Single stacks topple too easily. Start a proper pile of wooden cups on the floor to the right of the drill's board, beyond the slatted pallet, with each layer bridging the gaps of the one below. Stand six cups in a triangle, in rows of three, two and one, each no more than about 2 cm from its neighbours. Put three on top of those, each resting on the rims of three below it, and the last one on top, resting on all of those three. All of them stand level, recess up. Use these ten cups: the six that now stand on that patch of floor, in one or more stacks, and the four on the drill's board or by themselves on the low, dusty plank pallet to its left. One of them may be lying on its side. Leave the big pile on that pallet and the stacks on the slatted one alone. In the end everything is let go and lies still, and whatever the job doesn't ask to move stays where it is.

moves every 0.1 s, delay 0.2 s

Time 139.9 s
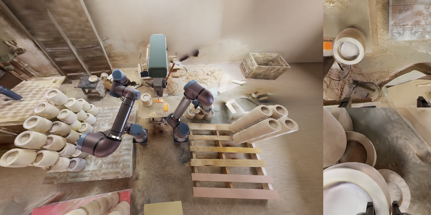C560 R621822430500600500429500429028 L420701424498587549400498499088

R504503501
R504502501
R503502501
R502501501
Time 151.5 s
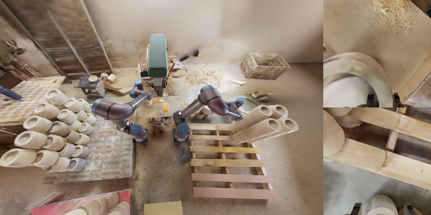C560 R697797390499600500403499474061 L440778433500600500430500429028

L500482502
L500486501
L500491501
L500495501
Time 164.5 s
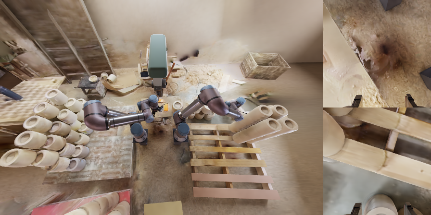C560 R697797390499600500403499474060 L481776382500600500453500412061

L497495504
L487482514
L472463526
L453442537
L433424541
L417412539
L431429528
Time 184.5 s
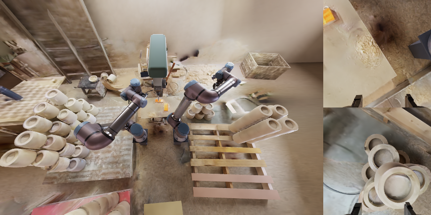C560 R663746457500600500414500449060 L445740396500600500453500412061

done
